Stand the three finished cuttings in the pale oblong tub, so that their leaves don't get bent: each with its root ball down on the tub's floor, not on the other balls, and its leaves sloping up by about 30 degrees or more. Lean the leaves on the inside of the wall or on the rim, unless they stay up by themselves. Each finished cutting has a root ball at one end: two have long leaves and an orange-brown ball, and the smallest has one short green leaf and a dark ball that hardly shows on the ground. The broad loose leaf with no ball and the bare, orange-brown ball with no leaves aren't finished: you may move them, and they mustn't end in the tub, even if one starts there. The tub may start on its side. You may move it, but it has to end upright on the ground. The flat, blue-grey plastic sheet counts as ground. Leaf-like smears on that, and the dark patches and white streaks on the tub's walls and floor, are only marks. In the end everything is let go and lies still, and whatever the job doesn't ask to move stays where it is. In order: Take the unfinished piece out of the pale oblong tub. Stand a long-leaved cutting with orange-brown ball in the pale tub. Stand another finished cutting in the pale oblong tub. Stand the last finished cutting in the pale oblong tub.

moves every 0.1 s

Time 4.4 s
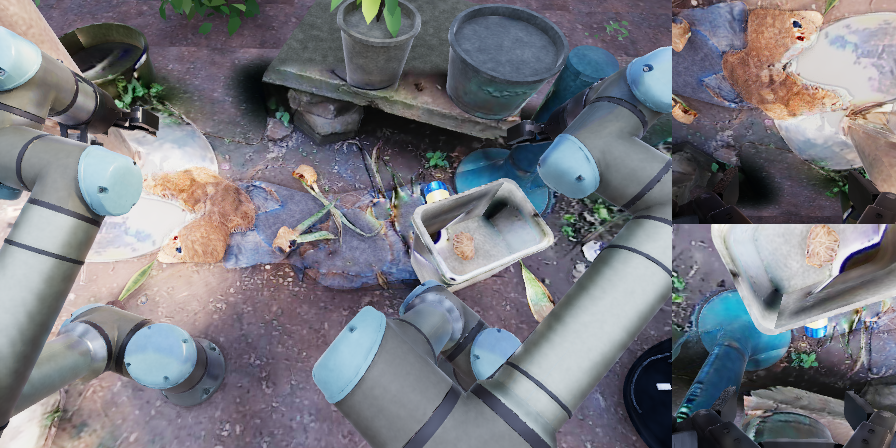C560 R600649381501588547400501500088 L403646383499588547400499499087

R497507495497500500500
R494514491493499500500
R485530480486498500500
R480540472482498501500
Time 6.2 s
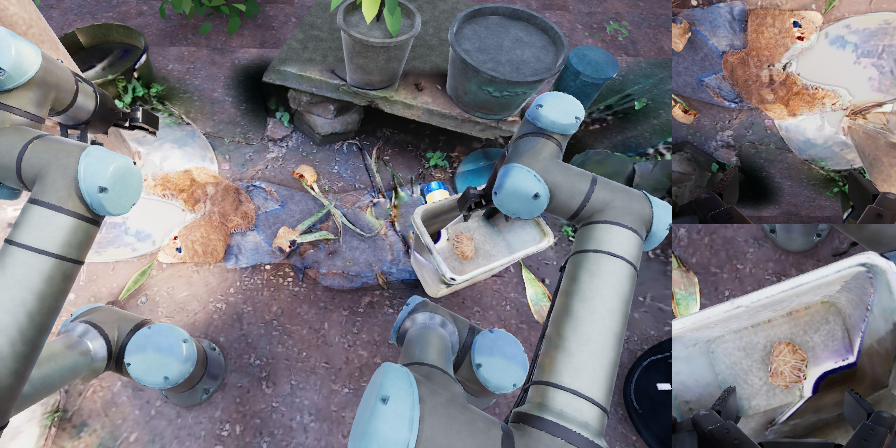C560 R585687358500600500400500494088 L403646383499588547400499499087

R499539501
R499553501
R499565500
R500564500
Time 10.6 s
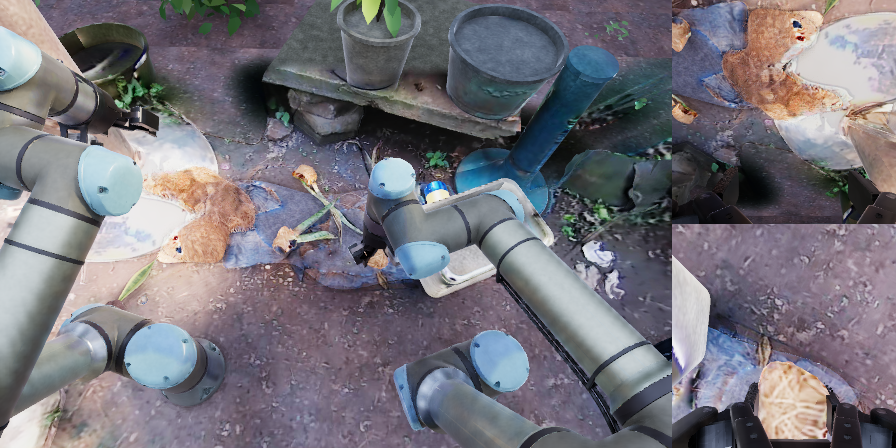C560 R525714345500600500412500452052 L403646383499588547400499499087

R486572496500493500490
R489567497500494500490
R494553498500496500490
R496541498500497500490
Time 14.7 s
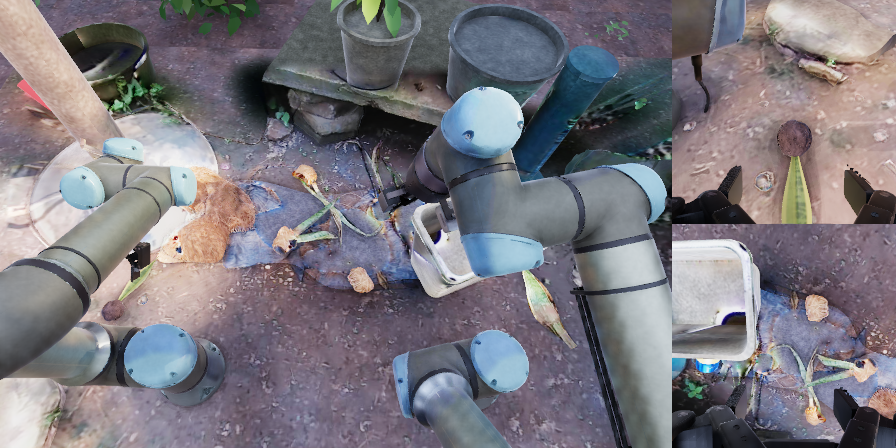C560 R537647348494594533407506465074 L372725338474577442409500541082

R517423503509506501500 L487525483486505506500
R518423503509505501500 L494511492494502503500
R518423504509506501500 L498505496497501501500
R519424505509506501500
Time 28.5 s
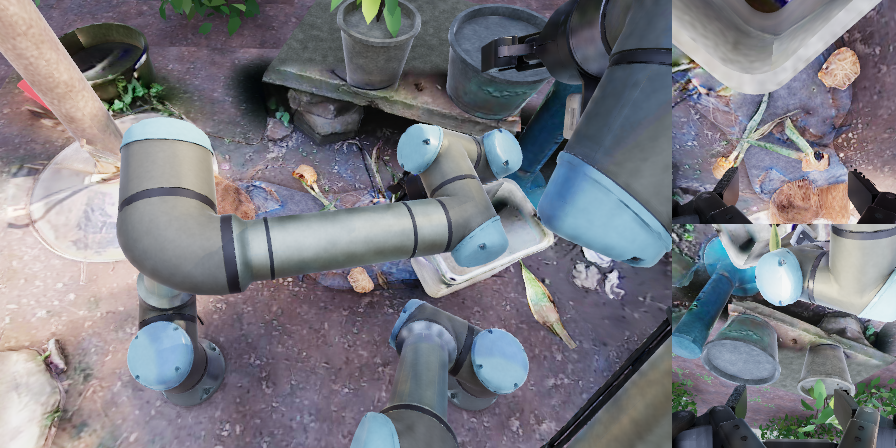C560 R559579353507570571401513497074 L525689368450585518465499406087

L426524519503474507500
L428531519502473508500
L430535518501472507500
L436544517500470508500
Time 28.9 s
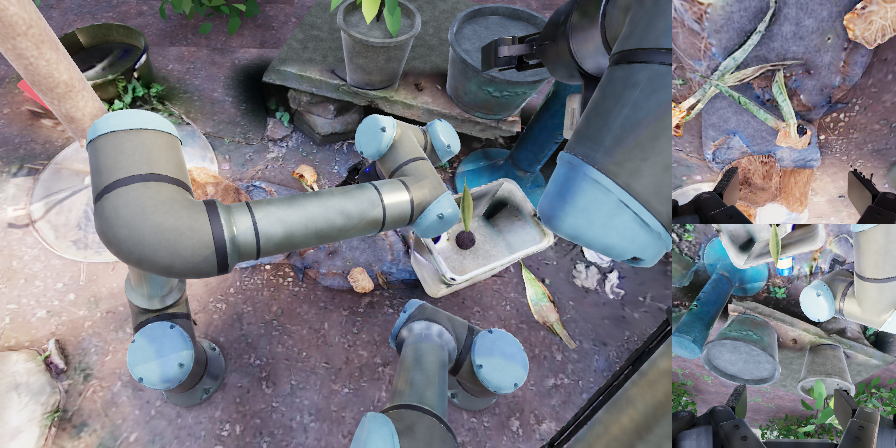C560 R559579353507570571401513497074 L499700375439579500499500400087

L441551515499468508500
L455558511499469509500
L464560508498470508500
L479548504498478507500
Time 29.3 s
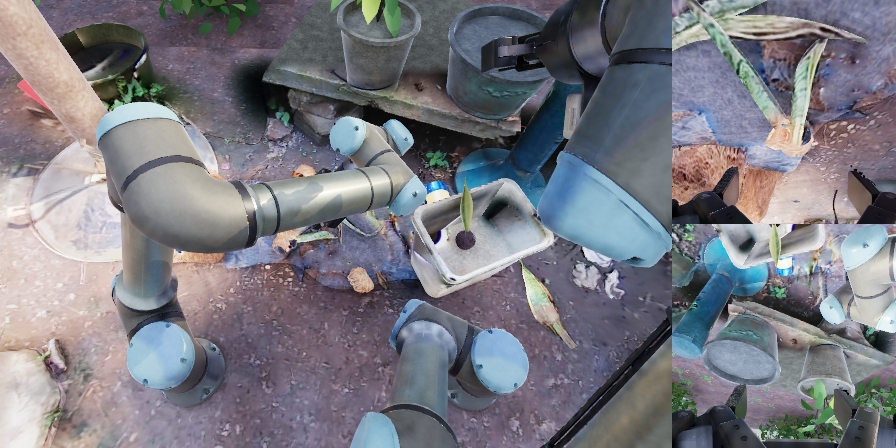C560 R559579353507570571401513497074 L483720378436573475536500407087

L485536503498483505500
L495517501499493502500
L498508501500497501500
hold
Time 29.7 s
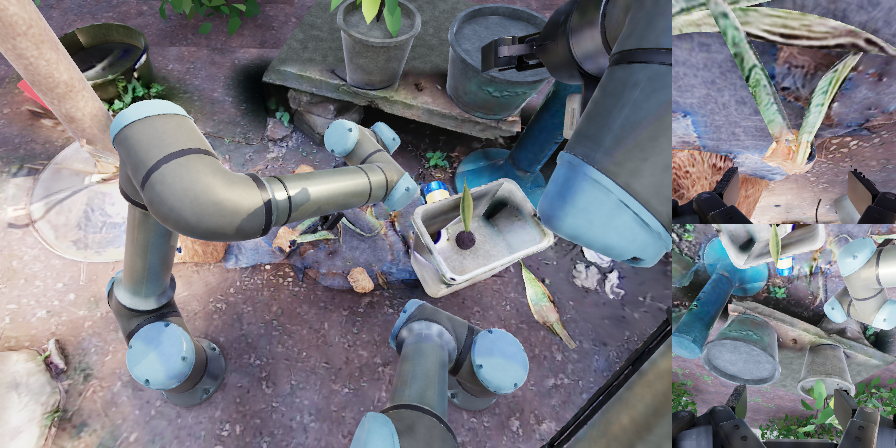C560 R559579353507570571401513497074 L480726379437570467546500411087

hold
hold
hold
L495506497
L490511494
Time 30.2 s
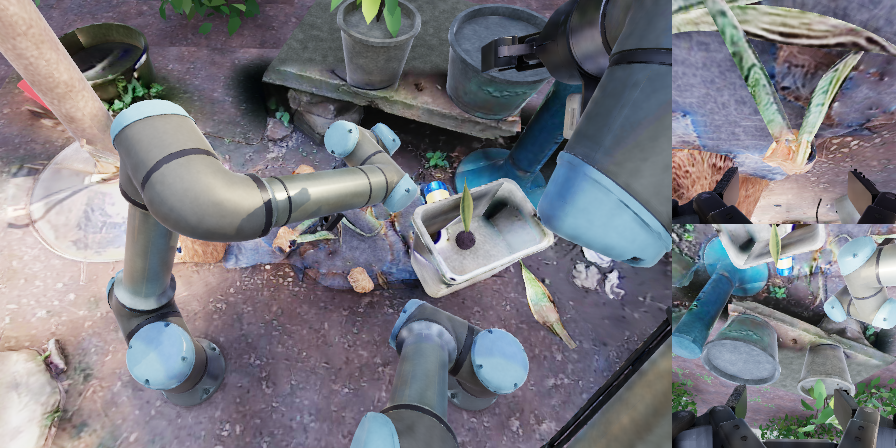C560 R559579353507570571401513497074 L480728378436570467546500411087

L481522488
L475528485500500499500
L474529485
L478524489
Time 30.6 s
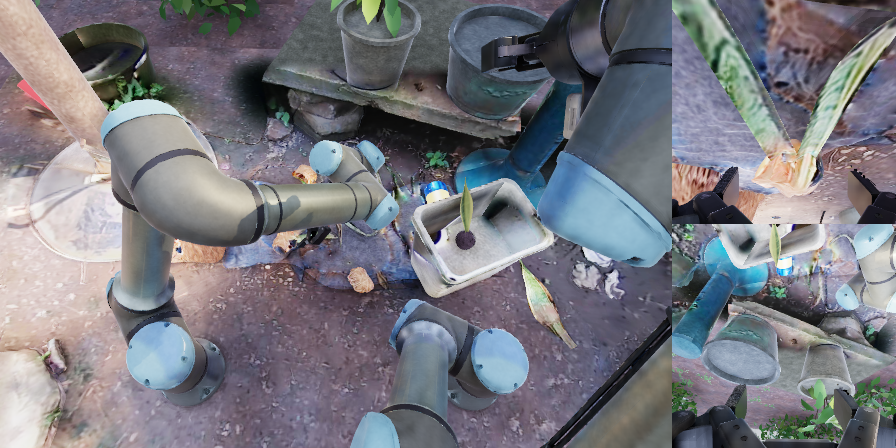C560 R559579353507570571401513497074 L472736374437570468546500411087

L484517492
L486515493
L492508496500499499460
L496504499500499499460
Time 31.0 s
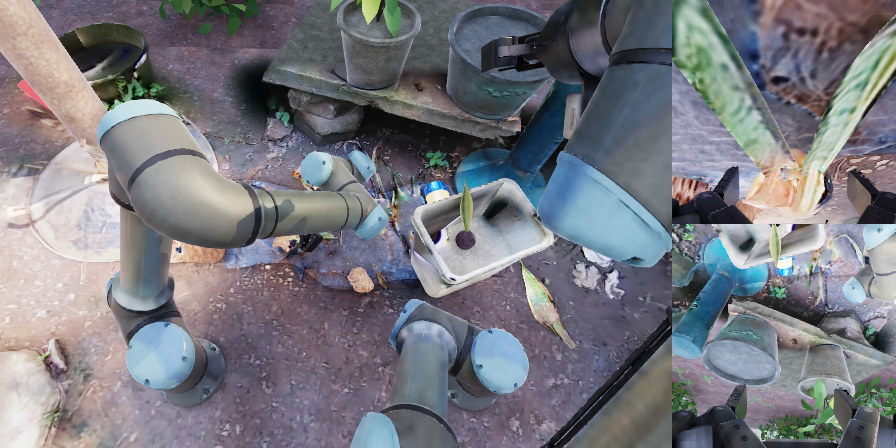C560 R559579353507570571401513497074 L467742371437571467546500411079

L500500501500500499460
L500500501500500500460
L500500500500500500460
L500500500500500500460
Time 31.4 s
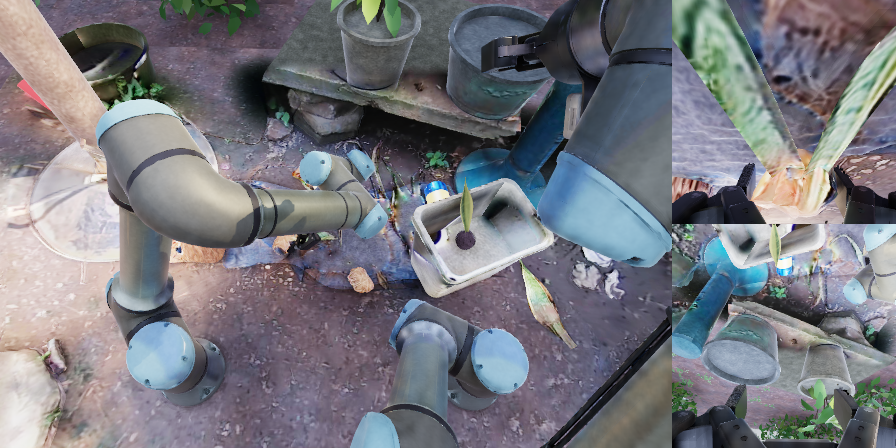C560 R559579353507570571401513497074 L467742371437571467546500411063

L500500500500500500460
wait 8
L499491501
L499482501
L502465501501506496490
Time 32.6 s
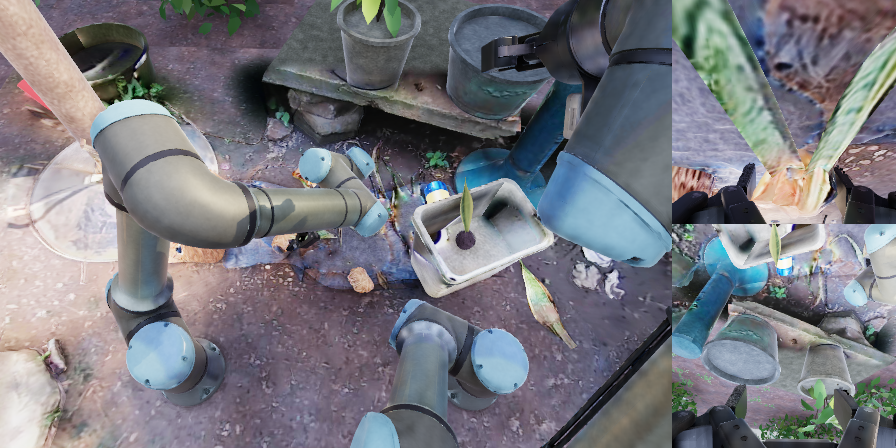C560 R559579353507570571401513497074 L467738371437571467546500411063

L506456501502512493490
L513446499503521487490
L517444498503525484490
L524443496501529481490
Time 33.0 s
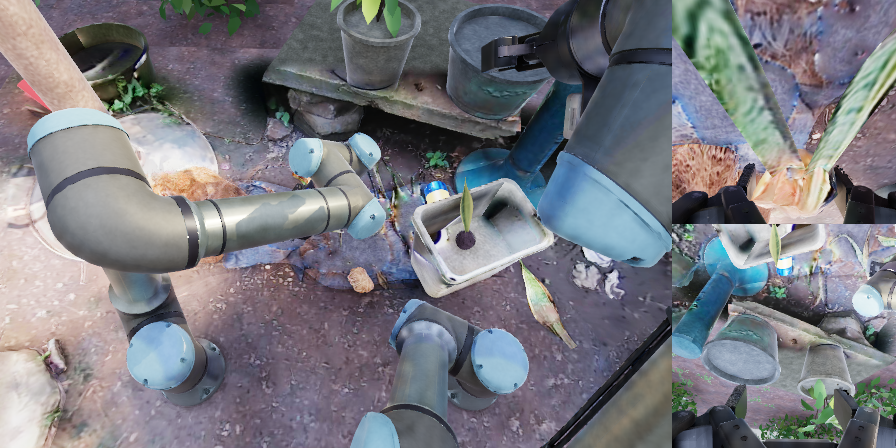C560 R559579353507570571401513497074 L471719371444581485522497402062

L529445495500529481490
L537450493498529481490
L543453492497529481490
L550457491495529482490
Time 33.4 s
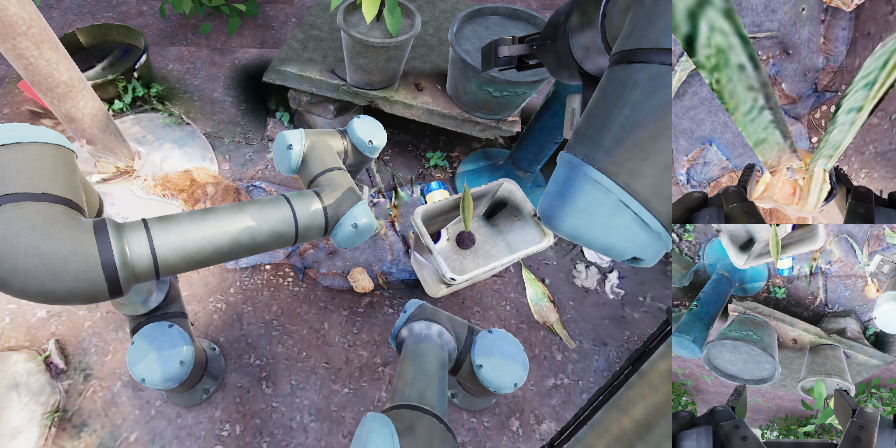C560 R559579353507570571401513497074 L485701369462592500484494401062

L553460489494530482490
L558464488493529483490
L559467487492530483490
L563471486490529485490
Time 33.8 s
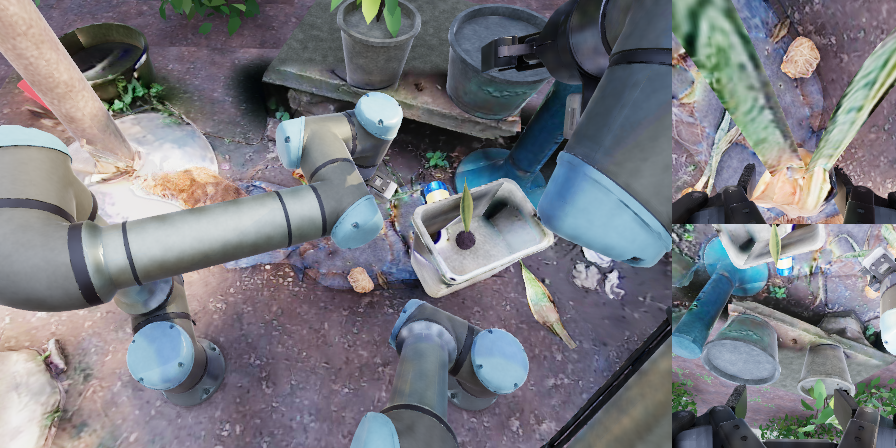C560 R559579353507570571401513497074 L505689365483599502448493415062

L564474485488530485490
L566478485487529487490
L565480485486530487490
L566484485486530490490
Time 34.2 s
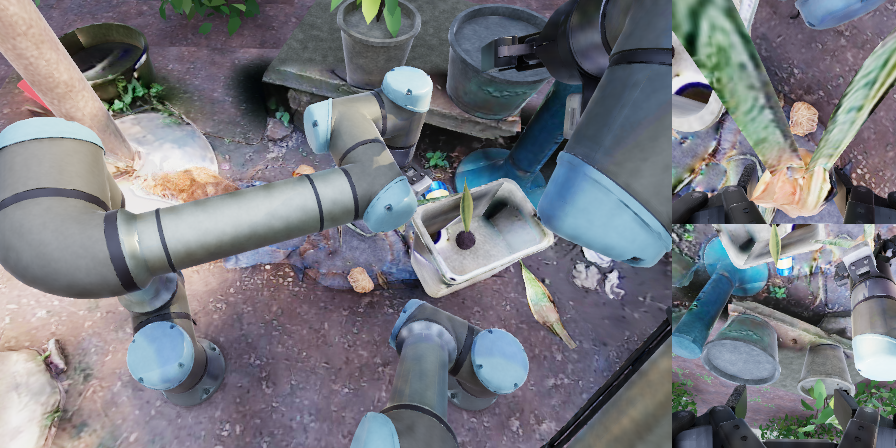C560 R559579353507570571401513497074 L529681359498599489420492441062

L566485485485530490490
L565489485486530493490
L564492485486531494490
L562496486489533497490
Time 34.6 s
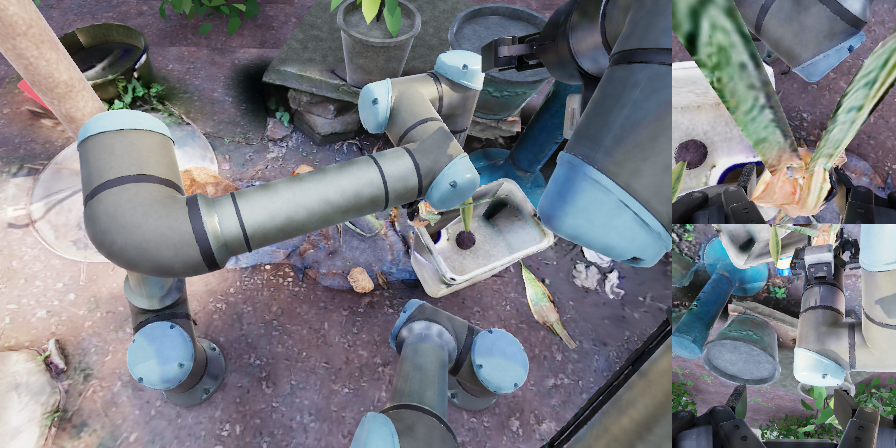C560 R559579353507570571401513497074 L552677354499596472403492477062

L561499486491534498490
L554503487495532500490
L547504489498529501490
L533504492500522501490
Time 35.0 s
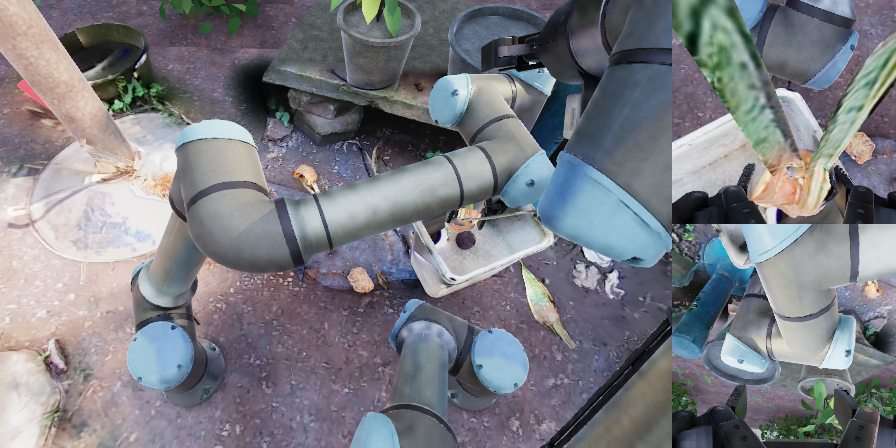C560 R559579353507570571401513497074 L571678350487594468402492516062

L524503494500516500490
L511502497500507500490
L505500499500503500490
hold
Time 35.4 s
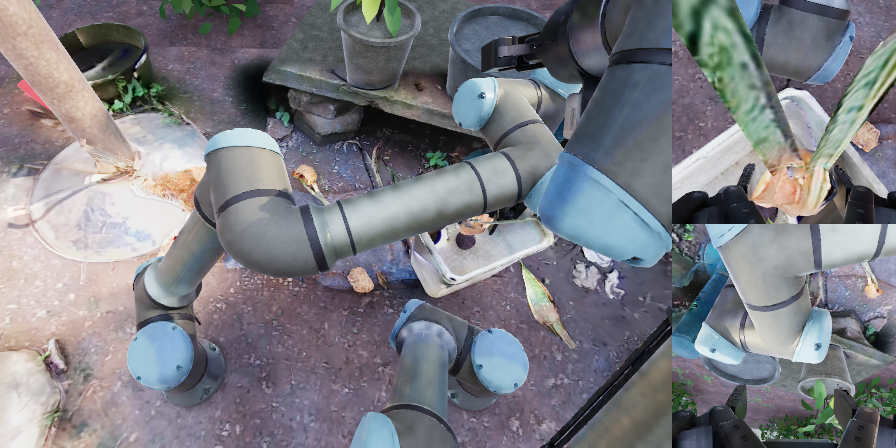C560 R559579353507570571401513497074 L575678349484594470404492526062

hold
hold
hold
L501510500
L501520500
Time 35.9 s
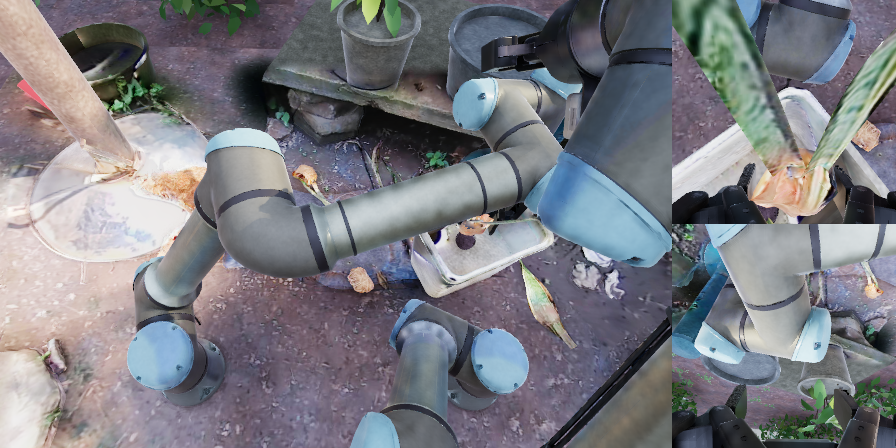C560 R559579353507570571401513497074 L575680349484594470404492526062

L500541500
L500553499
L500564499
L500566499
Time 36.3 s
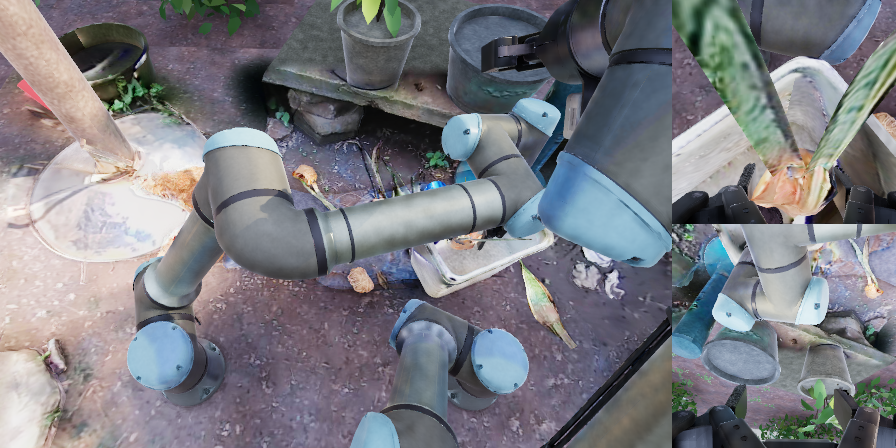C560 R559579353507570571401513497074 L575699349484594470404492526062

L500554500
L500543499
L501527500
L500523499
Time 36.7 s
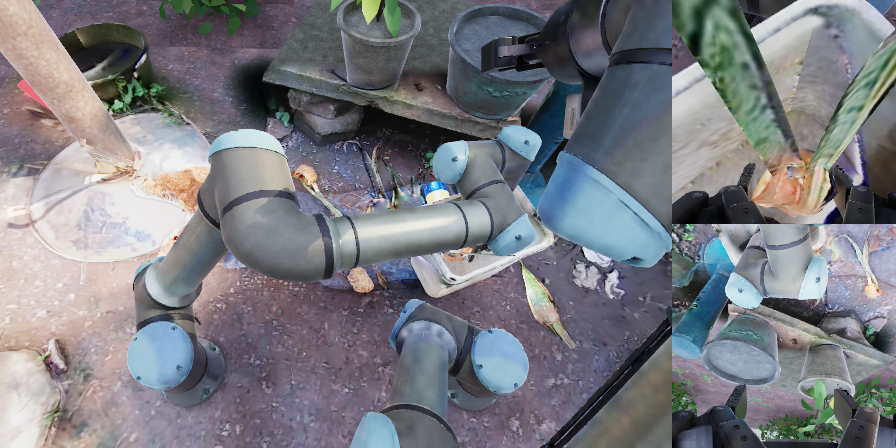C560 R559579353507570571401513497074 L575714349484594470404492526062

L500512499
L499506499
L500501499499500499514
L500501499499500499512
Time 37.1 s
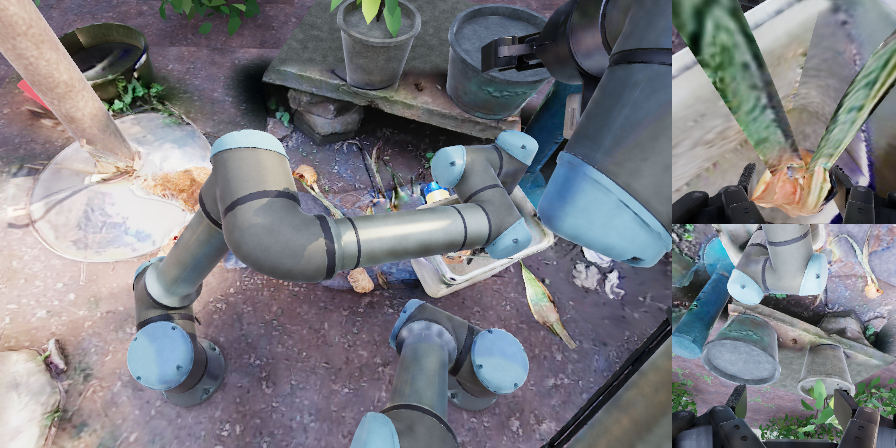C560 R559579353507570571401513497074 L575716349484594470404492526062

L500500500500500500512
L499499501500500500508
hold
hold
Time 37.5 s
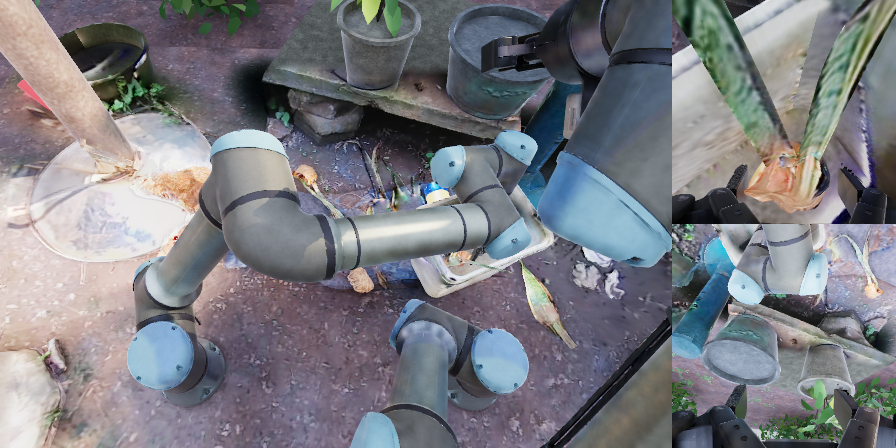C560 R559579353507570571401513497074 L575716349484594469404493526074

hold
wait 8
L502491503
L503482506
L506465511
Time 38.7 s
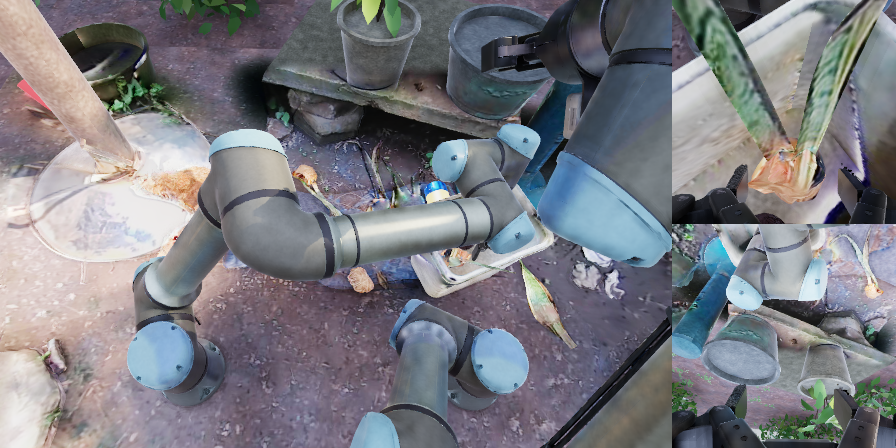C560 R559579353507570571401513497074 L576713350485594469404493526074

L506458514501500501500
L510443519
L511435522
L497437531505496499513
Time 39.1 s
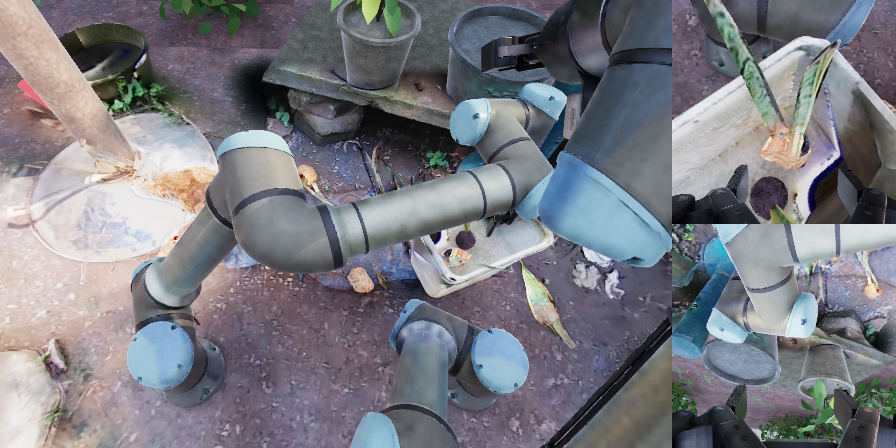C560 R559579353507570571401513497074 L579691357485594470404492526074

L481448537510491498513
L456474543517486497513
L444490545521484496500
L433507545521484497500
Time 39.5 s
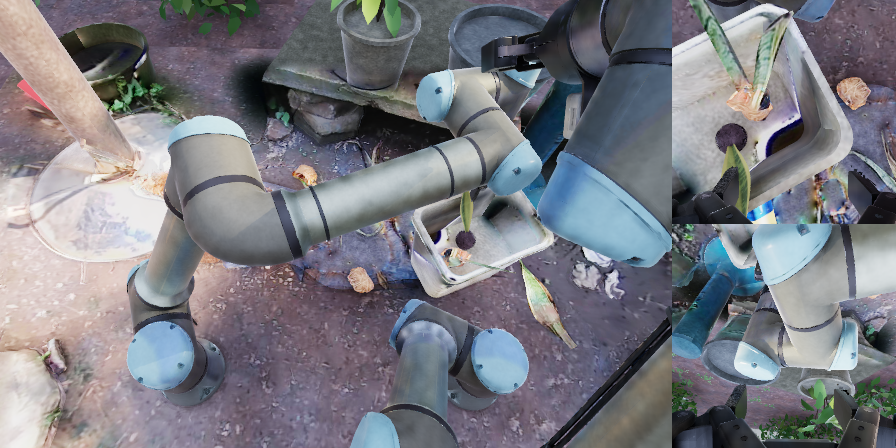C560 R559579353507570571401513497074 L563682372491599489401492508087

L434508545520484498500
L435512545518485499500
L434514545519485500500
L435518544518486501500
